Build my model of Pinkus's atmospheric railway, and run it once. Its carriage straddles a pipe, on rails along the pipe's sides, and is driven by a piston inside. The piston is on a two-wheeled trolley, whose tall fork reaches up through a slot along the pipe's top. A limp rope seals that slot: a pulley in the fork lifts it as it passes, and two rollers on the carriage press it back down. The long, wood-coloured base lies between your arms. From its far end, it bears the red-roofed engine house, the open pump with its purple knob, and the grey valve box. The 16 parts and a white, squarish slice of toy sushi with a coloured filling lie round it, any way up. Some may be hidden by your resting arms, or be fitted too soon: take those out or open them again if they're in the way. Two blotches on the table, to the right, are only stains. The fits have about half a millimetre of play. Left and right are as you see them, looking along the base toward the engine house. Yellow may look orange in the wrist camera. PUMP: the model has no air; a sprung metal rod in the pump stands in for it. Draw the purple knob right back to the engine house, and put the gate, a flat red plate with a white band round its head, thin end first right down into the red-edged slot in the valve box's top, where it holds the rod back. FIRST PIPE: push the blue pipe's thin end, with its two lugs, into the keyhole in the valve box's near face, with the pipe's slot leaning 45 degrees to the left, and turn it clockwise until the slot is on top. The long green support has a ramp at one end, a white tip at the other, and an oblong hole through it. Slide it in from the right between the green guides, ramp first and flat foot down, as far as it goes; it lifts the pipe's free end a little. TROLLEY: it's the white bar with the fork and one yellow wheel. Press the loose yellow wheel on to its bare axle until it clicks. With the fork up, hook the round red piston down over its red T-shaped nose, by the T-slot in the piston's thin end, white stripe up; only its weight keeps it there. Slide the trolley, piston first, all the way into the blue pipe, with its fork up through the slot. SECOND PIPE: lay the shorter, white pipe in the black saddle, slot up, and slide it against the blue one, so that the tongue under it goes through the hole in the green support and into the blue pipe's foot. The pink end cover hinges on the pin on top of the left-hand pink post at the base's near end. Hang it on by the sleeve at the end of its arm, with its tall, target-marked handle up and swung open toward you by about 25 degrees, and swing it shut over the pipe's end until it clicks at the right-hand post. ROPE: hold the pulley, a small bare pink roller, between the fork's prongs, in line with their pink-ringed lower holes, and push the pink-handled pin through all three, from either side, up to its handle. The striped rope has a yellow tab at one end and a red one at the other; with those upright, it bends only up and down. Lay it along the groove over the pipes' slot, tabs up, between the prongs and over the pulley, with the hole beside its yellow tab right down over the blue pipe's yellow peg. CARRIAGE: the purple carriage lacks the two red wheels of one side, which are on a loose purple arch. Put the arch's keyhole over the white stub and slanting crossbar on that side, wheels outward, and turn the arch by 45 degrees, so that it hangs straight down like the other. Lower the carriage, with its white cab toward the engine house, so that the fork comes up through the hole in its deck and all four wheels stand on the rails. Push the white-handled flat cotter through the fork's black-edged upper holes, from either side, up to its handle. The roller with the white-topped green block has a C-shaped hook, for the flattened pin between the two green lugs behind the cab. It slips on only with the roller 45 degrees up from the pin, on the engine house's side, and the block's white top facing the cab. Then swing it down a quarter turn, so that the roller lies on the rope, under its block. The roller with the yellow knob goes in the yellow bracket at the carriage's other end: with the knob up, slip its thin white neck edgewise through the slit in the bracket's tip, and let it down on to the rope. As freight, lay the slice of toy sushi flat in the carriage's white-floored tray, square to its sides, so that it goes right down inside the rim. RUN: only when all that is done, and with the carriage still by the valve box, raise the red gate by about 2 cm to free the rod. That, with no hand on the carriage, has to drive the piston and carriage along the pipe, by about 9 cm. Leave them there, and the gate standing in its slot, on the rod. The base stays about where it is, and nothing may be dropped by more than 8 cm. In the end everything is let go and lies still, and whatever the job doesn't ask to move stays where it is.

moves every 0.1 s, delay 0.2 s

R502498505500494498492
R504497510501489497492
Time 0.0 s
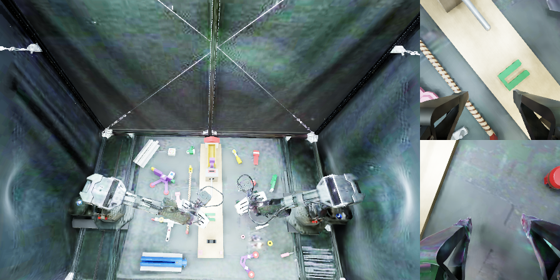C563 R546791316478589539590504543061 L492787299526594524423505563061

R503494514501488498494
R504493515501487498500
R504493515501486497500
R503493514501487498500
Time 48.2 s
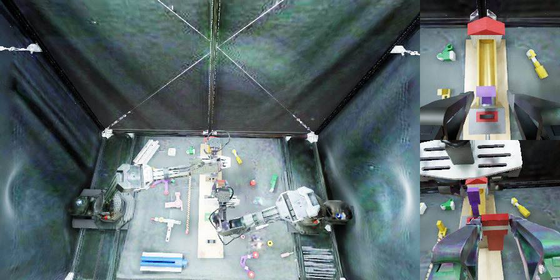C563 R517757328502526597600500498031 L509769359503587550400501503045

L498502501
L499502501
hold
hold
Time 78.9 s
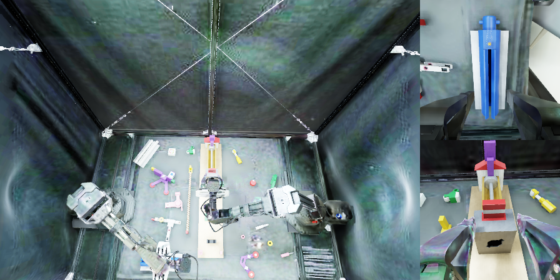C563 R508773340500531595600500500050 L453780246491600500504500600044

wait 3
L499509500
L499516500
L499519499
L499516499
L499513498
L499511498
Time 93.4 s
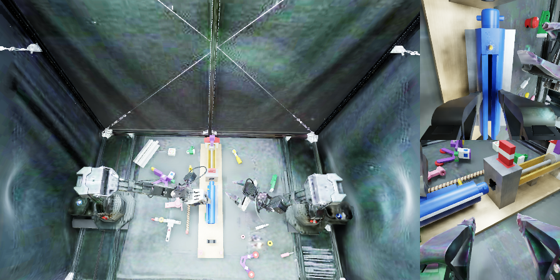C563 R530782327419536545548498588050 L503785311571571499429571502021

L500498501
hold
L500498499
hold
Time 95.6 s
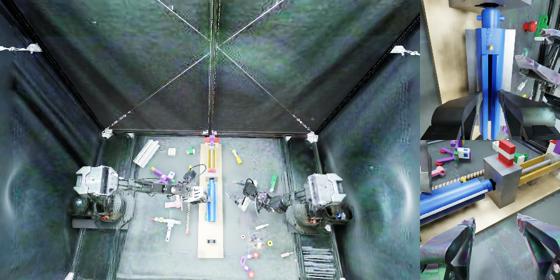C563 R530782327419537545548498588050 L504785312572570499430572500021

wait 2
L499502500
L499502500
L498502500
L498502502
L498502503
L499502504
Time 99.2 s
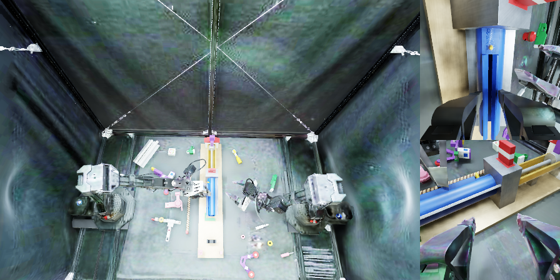C563 R530782327419537545548498588050 L504785319572570499430572499021

hold
hold
L500499502
L500500502
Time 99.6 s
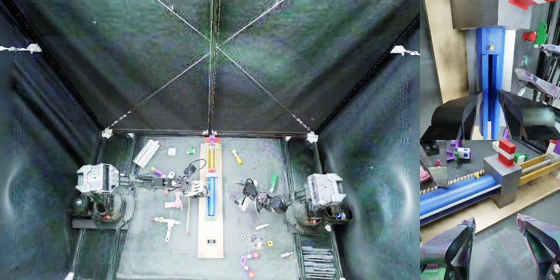C563 R530782327419537545548498588050 L504785319571570499430571500021

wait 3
L500499502501499502490
L500500503501500504490
L500499503501500507490
L501499503501500509490
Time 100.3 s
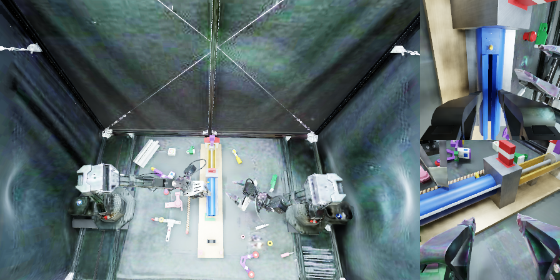C563 R530782327419537545548498588050 L504785319571571499429571499021

L500500503502501510490
L501500504503501510490
L500501503502501507490
L500500503502500504490
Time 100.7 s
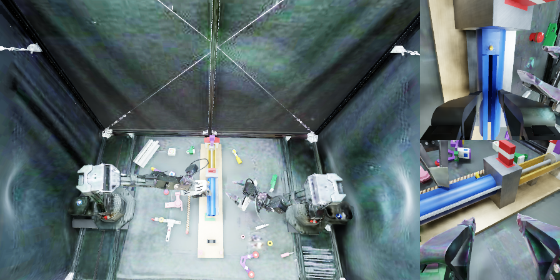C563 R530782327419537545548498588050 L504785319563578499423563498021

L500500503
L500500502
L500500503
L500499503
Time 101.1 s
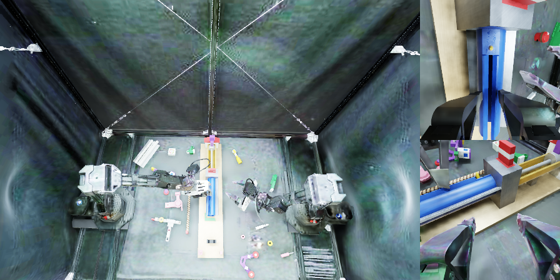C563 R530782327419537545548498588050 L504785319559580500420559500021

L500499503
L500500503
L500500503
L500499503
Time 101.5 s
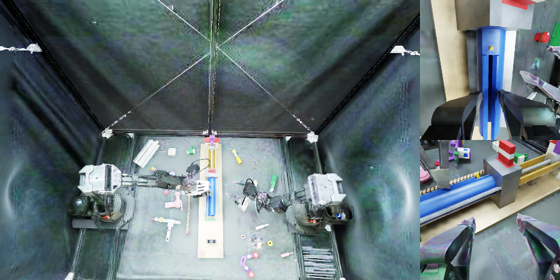C563 R530782327419537545548498588050 L504785319559581500419559500021

L500500502
L500500503
L500500503
L500499503
L500500503
L500499502
L500499503
L500500503
L501499503500500506490
L502498503500500513490
L503498502500500518490
L502499502501500520490
L503498502501500520490
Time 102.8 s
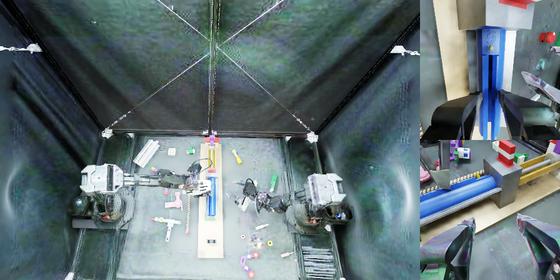C563 R530782327419537545548498588050 L505784319551586500414551499021

L502498502501500520490
L502498502501500520490
L502499502501500520490
L503499502501500520490
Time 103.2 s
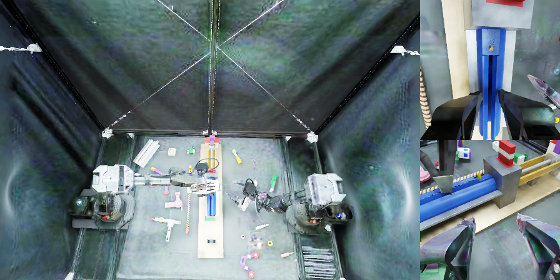C563 R530782327419537545548498588050 L506784319529596500404529499021

L502499503501500520490
L503498502502500520490
L502498503502500520490
L501498503502500513490
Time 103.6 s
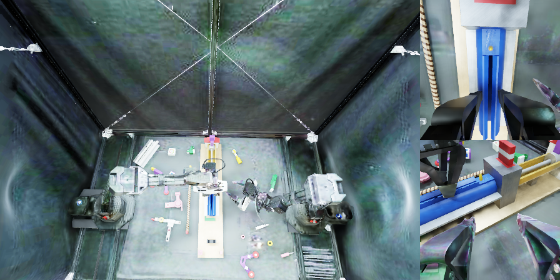C563 R530782327419537545548498588050 L507784319506600500400506499021

L500498503502500506490
L500498502
L500498502
L500499503
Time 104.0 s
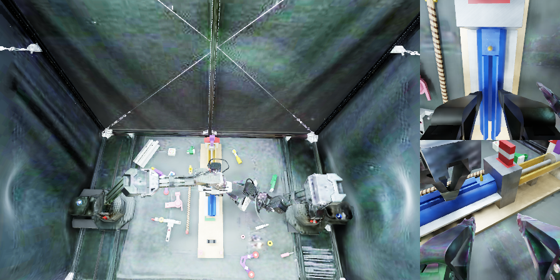C563 R530782327419537545548498588050 L508784319491600500400491499021

L500498503
L500498503
L500498503
L500498503
L500498503
L500498503
L500498503
L500498503
L500499501502500500520
L500500500502500500520
L500499500502500499517
L501498492
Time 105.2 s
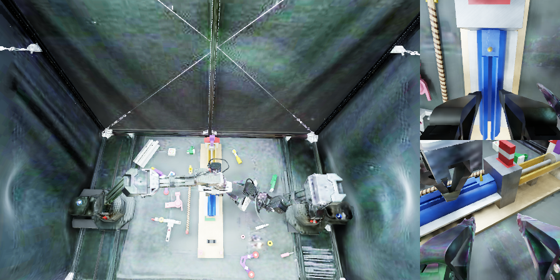C563 R530782327419537545548498588050 L508785321491600501400491498030

L501491485
L500484484
L502472484
L504462484
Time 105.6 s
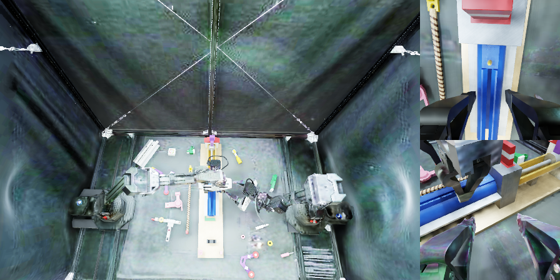C563 R530782327419537545548498588050 L508785324491600502400491496040

L504469483
L503480484
L502488484500503499500
L502490483500503499500
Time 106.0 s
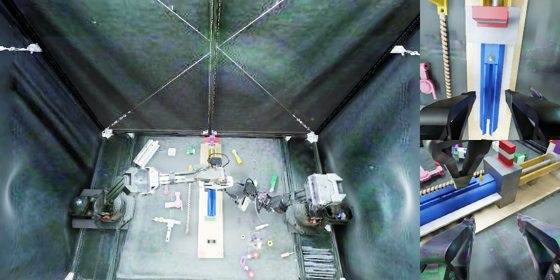C563 R530782327419537545548498588050 L508778324490600502401490496040

L501490484500503499500
L502492483499503499500
L502492485499503499500
L501493489
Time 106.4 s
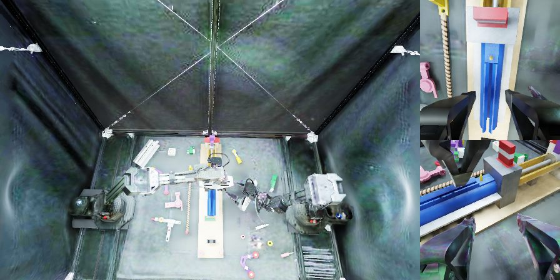C563 R530782327419537545548498588050 L508777323490599502401490496040

L500494495
L501496499
hold
hold
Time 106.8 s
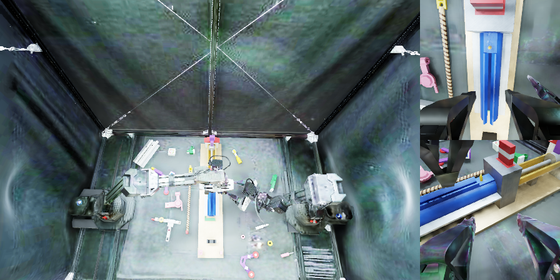C563 R530782327419537545548498588050 L509775320491600502400491498040

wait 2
R504501500492501501495
R509501500485503501495
R513501501480505501492
R515501501479505501492
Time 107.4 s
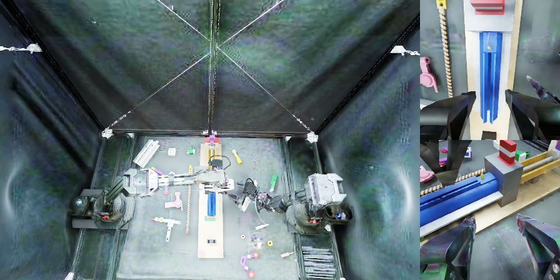C563 R531783327419538544549503587048 L509775320491600501400491498040

R516503501479506500492
R515503500480506500492
R515503500480507500493
R516504500480507499500
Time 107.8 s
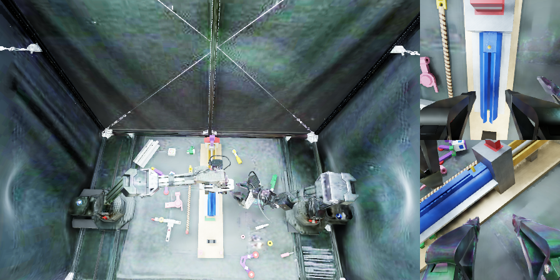C563 R535783327421548538554526580037 L509775320491600501400491498040

R517504500480508498500
R518504500481509497500
R517504500481509497500
R518505500481510496500
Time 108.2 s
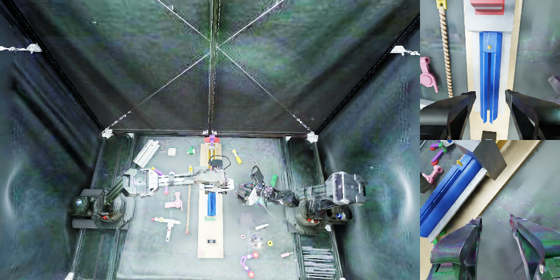C563 R540784326424557532561545565032 L509775320491600501400491498040

R519505501482511495500
R519505500483511494500
R519505500484512494500
R518504500485512493500
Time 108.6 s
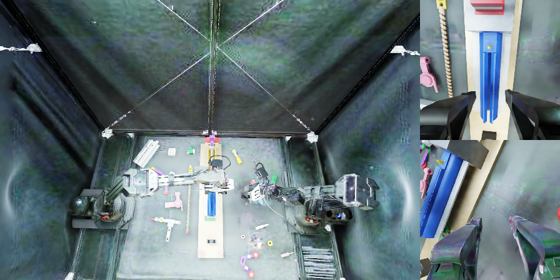C563 R546785326430566527570556544032 L509775320491600501400491498040

R513503501491508495500
R512502501491509494500
R512501501490512494500
R510501502492510495500
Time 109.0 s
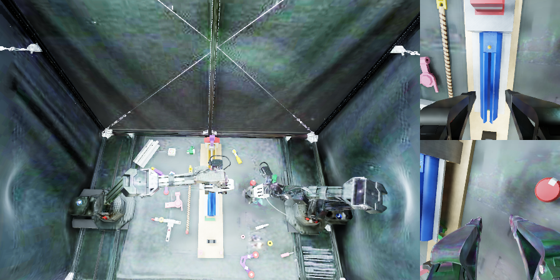C563 R552787325438575524579556525032 L509775320491600501400491498040

R509500502493511494500
R510499502493513492500
R508499502497509493500
R509499502499506492500
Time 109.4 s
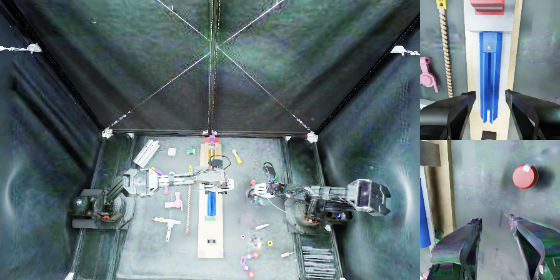C563 R558788325447582521585553504032 L509775320491600501400491498040

R510500501497508491500
R508499502497508492500
R509500501497509491500
R511500501498511490500
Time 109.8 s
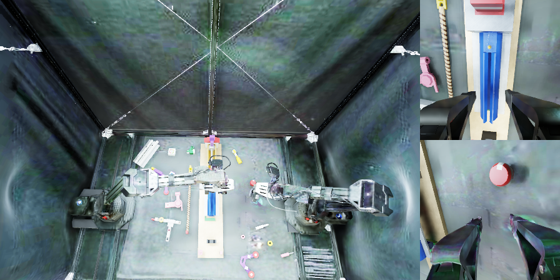C563 R562789325459588522589544491032 L509775320491600501400491498040

R508500501498509491500
R509499501500509490500
R511500502501511488500
R510500501502508490500
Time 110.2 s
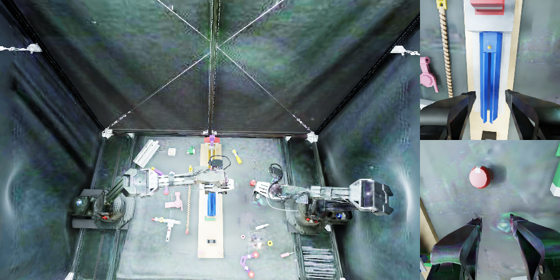C563 R567790324471593524591534478032 L509775320491600501400491498040

R510500501504507489500
R510501502505508489500
R509501501505507489500
R509500502506506489500
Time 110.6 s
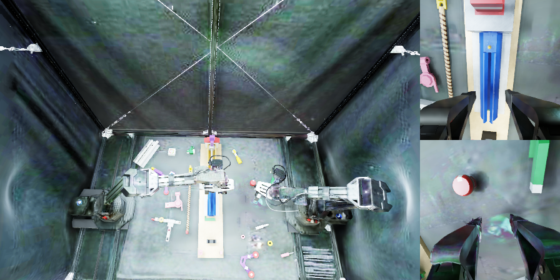C563 R571790324486595528592523467032 L509775320491600501400491498040

R509500502507505489500
R508500502508504490500
R505499502507503492500
R504499502507502492500
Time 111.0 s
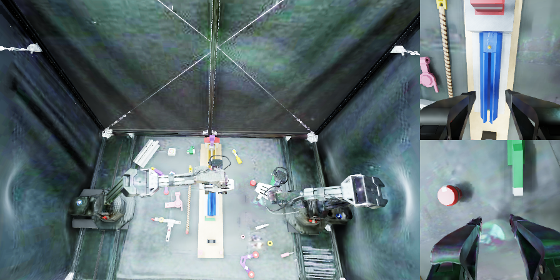C563 R575791324500594534591514461032 L509775320491600501400491498040

R505499502507502492500
R505499502508502493500
R504499502508502493500
R503499502507501494500
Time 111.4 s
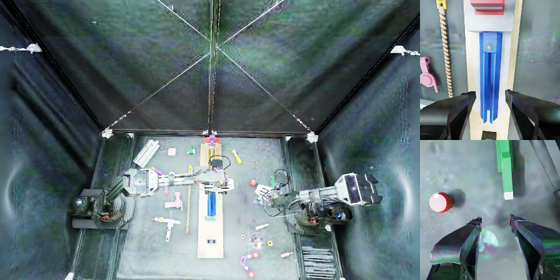C563 R578791324510591541591509459032 L509775320491600501400491498040

R503498502507500495500
R503498502508500495500
R503499501508500494500
R503499501508499493500
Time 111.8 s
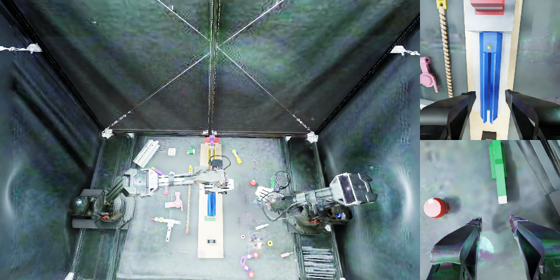C563 R580791324516587547591506458032 L509775320491600501400491498040

R503498502508499494500
R503498502509499494500
R503498502510498494500
R503499501510498494500
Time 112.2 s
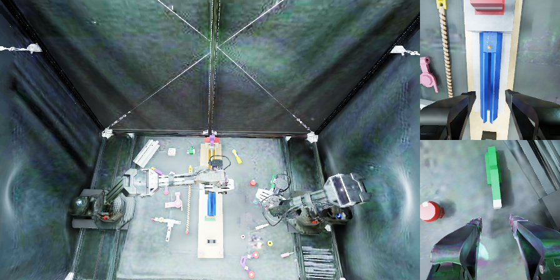C563 R582792324522581554591503459032 L509775320491600501400491498040

R504498502510498494500
R501498502507498496500
R500498502505499497500
R499498501503500499500
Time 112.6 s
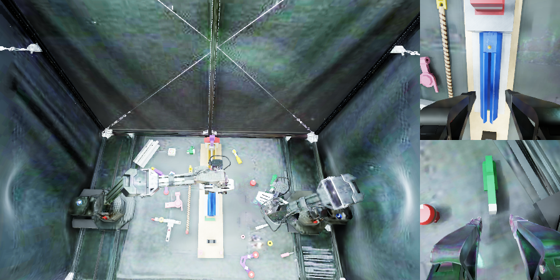C563 R584792324525574563592501461032 L509775320491600501400491498040

R498498501
R498498501
R498498501
R499498501
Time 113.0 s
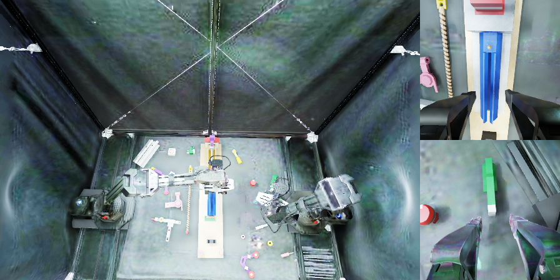C563 R584792324526572564592501462032 L509775320491600501400491498040

hold
hold
hold
hold
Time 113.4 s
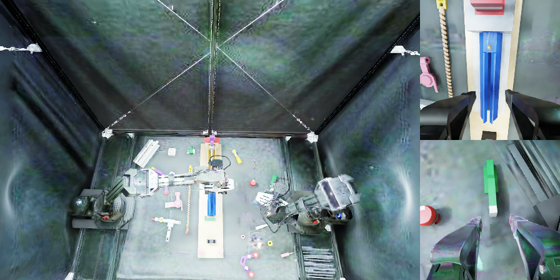C563 R584791324526571565592501462032 L509775320491600501400491498040

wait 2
R501503503
R502506506
R503508508
R506508509
R508508509
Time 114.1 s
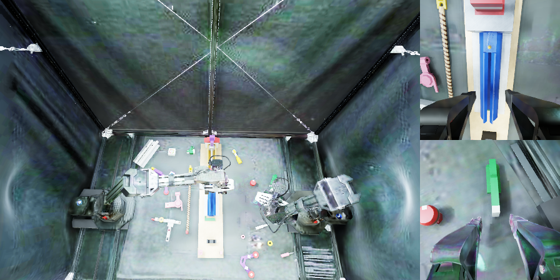C563 R583792325525571565593502462032 L509775320491600501400491498040

R509508508
R508505506500500498500
R508505505
R507505505
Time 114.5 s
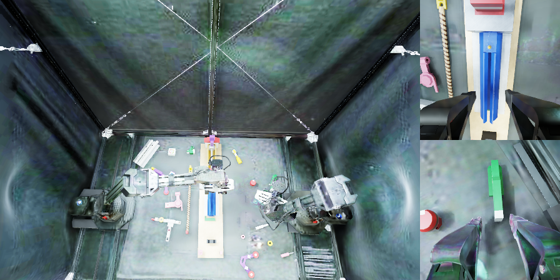C563 R583794327525571565593502462032 L509775320491600501400491498040

R508505506
R508505506
R508505506
R508505505
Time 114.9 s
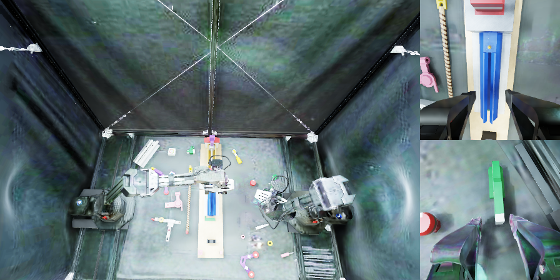C563 R583796329525571566593502463032 L509775320491600501400491498040

R508505505
R509505505
R508505505
R508505505
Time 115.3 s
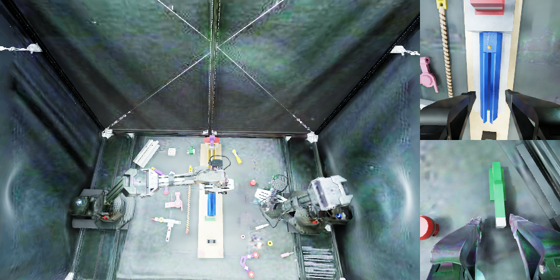C563 R584797330525571566593502463032 L509775320491600501400491498040

R508505505
R509504505
R509504504
R508503503
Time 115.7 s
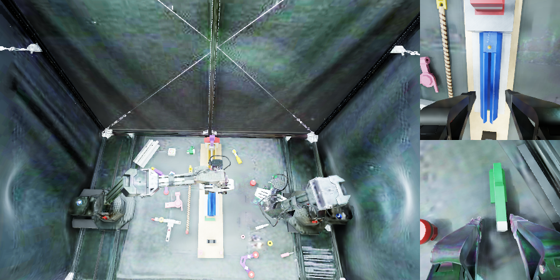C563 R584798331525571566593502463032 L509775320491600501400491498040

R508502502
R508502501
R508501501
R508501501
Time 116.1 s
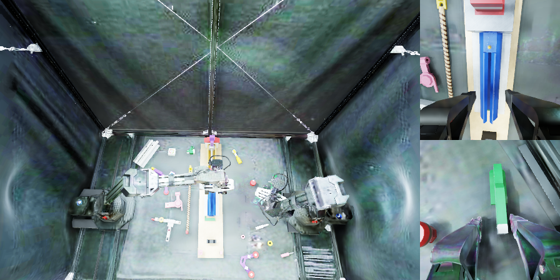C563 R584799332525571566593502463032 L509775320491600501400491498040

R505501501
R503500500
R502500500
hold
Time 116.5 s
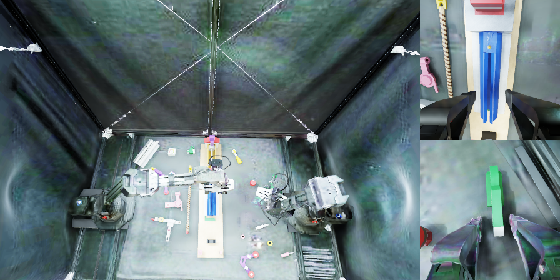C563 R586799332526571565593501462032 L509775320491600501400491498040

hold
hold
hold
R500500500500500500468
R500500500500500500468
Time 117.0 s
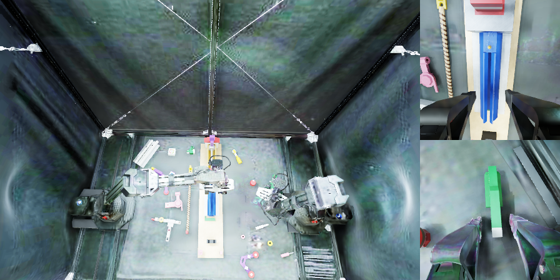C563 R586799332526571565593500462032 L509775320491600501400491498040

R500500500500500500482
R500500500500500500491
R500500500500500500491
R500500500500500500491
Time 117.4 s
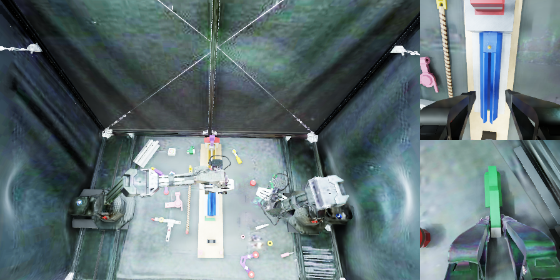C563 R586799332526571565593500462011 L509775320491600501400491498040

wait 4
R500494500
R500488500
R500484501
R500483501
R500482501
R500482500
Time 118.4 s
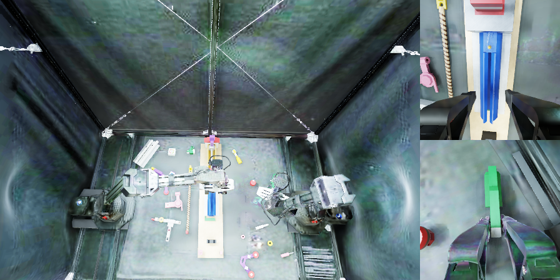C563 R587796332526571565593500463011 L509775320491600501400491498040

R494485502499499501490
R488489504499497502491
R483491506498497504490
R480490507498496505490
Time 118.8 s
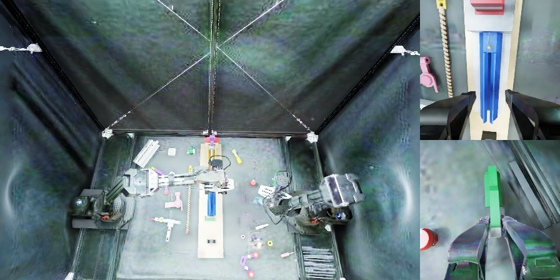C563 R587790332526571565593499464011 L509775320491600501400491498040

R478490507498496505490
R478490506498496505490
R478490506498495505490
R480491506499496505490
